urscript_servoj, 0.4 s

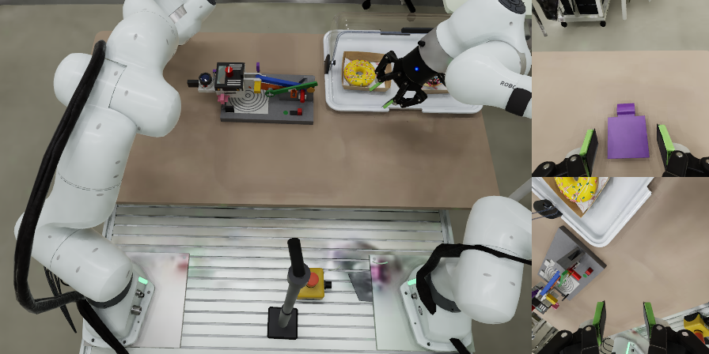R joints -110 48 128 -145 -17 127 81, 405 -243 200, 6 42 -91, -72 -61 -33, 48. L joints -31 38 25 -91 30 109 -119, 648 450 24, -8 74 -67, 99 10 0, 70. Camera -208 25 1051, 42 1 -91, 2 -100 0
servoj([-1.9241, 0.8377, 2.2381, -2.5381, -0.3025, 2.2181, 1.4196]) # right
rq_move(117) # right
servoj([-0.5373, 0.6670, 0.4399, -1.5852, 0.5249, 1.9102, -2.0730]) # left
rq_move(50) # left

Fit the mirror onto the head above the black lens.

rq_move(115) # right
servoj([-0.5296, 0.6733, 0.4457, -1.6026, 0.5321, 1.9389, -2.0796]) # left
